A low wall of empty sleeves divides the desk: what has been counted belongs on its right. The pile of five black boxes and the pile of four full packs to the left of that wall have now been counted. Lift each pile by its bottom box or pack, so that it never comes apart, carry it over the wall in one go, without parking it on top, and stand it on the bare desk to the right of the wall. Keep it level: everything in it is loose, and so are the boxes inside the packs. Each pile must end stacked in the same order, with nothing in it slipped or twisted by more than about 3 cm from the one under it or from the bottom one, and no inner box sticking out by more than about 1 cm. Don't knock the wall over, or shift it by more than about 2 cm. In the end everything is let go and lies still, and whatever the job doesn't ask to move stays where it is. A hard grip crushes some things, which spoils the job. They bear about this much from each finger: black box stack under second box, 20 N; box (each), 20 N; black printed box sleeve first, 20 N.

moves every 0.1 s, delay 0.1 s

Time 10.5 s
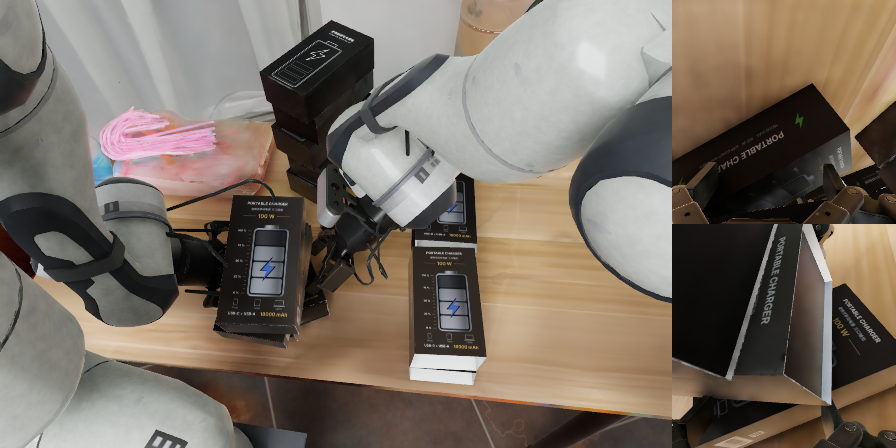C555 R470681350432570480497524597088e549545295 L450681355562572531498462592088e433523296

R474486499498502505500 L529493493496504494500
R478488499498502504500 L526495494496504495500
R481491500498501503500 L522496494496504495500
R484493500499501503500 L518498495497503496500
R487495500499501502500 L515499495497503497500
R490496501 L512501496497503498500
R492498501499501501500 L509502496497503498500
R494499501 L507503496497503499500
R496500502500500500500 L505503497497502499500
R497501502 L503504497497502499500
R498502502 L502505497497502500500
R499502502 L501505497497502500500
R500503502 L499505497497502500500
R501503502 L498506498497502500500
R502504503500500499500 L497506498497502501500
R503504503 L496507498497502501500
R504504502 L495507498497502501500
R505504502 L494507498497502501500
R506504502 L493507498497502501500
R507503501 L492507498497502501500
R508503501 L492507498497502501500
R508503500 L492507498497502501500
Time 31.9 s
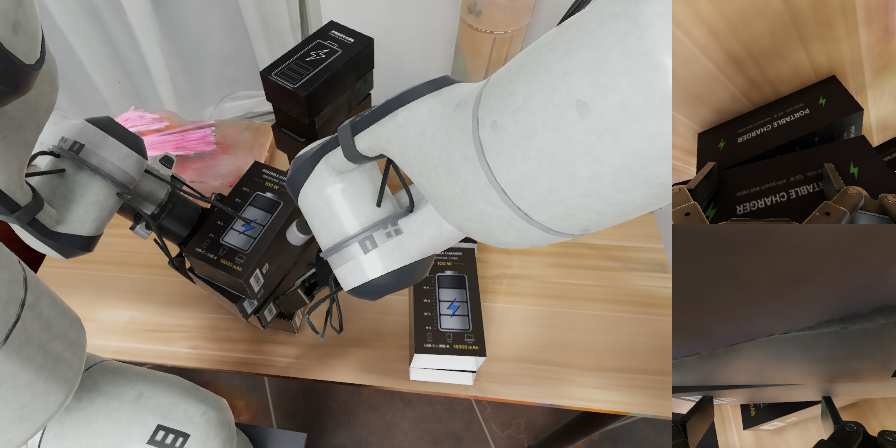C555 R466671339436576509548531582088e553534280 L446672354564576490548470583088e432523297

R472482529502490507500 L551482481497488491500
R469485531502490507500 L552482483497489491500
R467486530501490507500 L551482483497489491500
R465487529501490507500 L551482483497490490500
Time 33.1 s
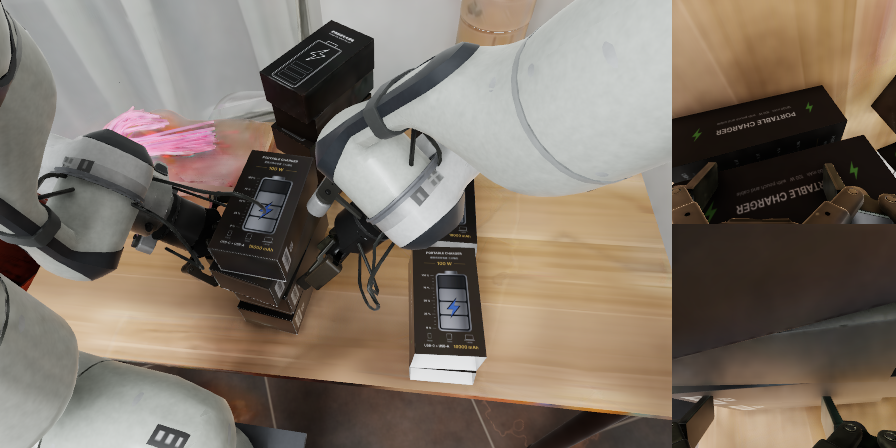C555 R472671346436576495530531590088e556535285 L449672356566575504529470591088e431522293

R457489517501499507500 L546483483498499491500
R457489517501499507500 L546483483498499491500
R457489517501499507500 L546483483498499491500
R457489517501499507500 L545483483498499491500
R457489517501499507500 L545483483498499491500
R457489517501499507500 L546483483498499491500
R456490518502500508500 L544489482498501492500
R454491520502500508500 L542495481498502492500
R455494522502500508500 L538496484498501492500
R455496523503500508500 L534498488498501492500
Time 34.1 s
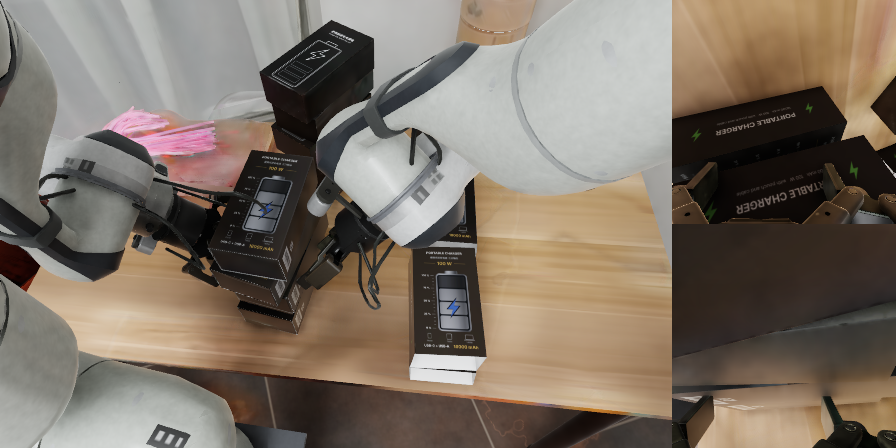C555 R472671346436576495530531590088e556535285 L449673357565576504529470591088e431522293

R456498525503500508500 L532500489498500493500
R458500526503501508500 L530501490498500493500
R461501525503501507500 L530501490499500493500
R464501524504501507500 L529501490499501494500
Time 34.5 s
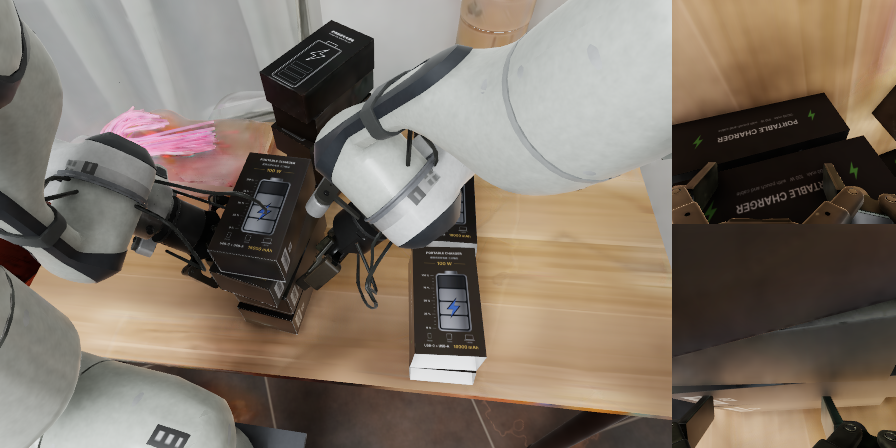C555 R471673347436576494529531591088e555536286 L448675357565576505528471591088e432523295

R467502523503502506500 L528501491499501494500
R470503522503502506500 L526501492499501495500
R473504522503502505500 L524501493499501495500
R475505521503502505500 L521502493500500496500
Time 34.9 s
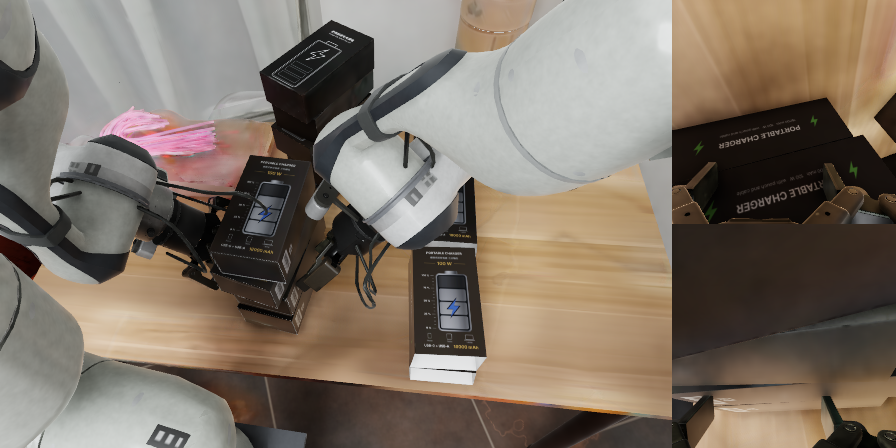C555 R471674347436576494528531591088e554537287 L448675357564576505528471592088e432523296

R475505521503502505500 L521502493500500496500
R475505521503502505500 L521502493500500496500
R475505521503502505500 L521501493499500496500
R475505521503502505500 L521501493499500496500
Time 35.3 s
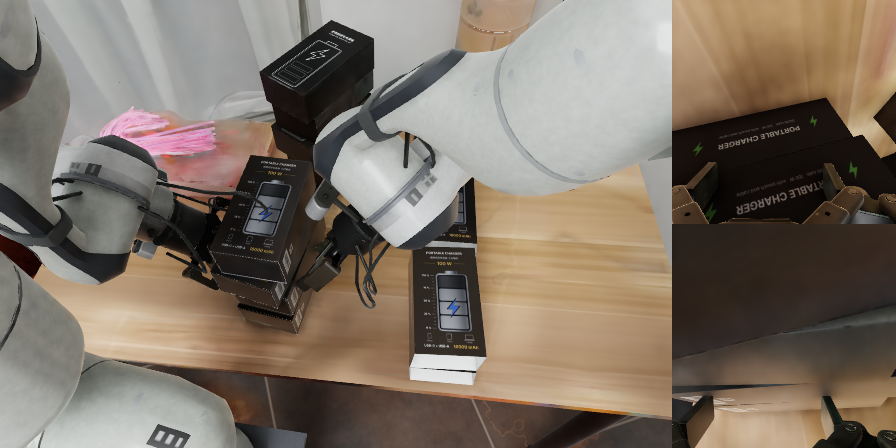C555 R471674347436576494528531591088e554537287 L448676357564576505528470591088e432523297

R475505521503502505500 L521501493499500496500
R475505521503502505500 L521501493499500496500
R475505521503502505500 L521501493499500496500
R475505520503502504500 L521501493499500496500
R480504516502502503500 L517501494499500497500
R486503511502501502500 L512501496
R491502506501501501500 L507501498500500498500
R497501502500500500500 L503501499500500499500
R501501500 L499501501
R505501498 L495502502
R509504498 L492504503
R511506498502500500500 L489506503
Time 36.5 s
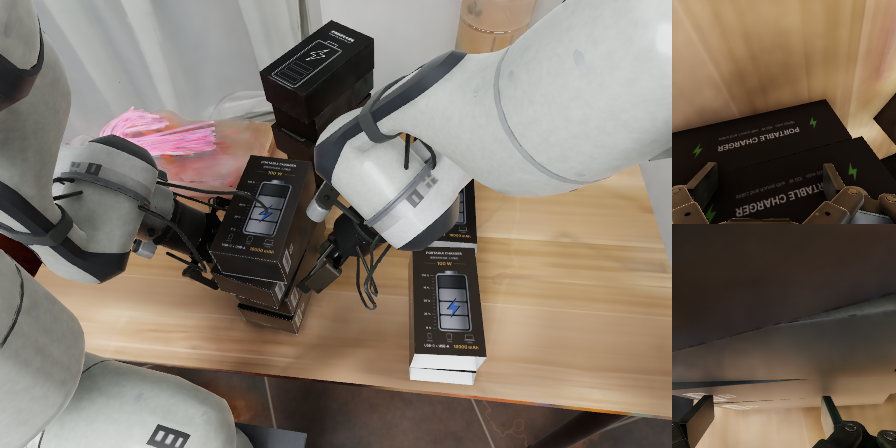C555 R472675346436577493529532590088e554537287 L447676358564577505528470591088e432524298

R511512501503500501500 L489511503501500499500
R510517502505500501500 L490516503
R506522505506501502500 L494520503502499498500
R502528507507501501500 L499523504503498498500
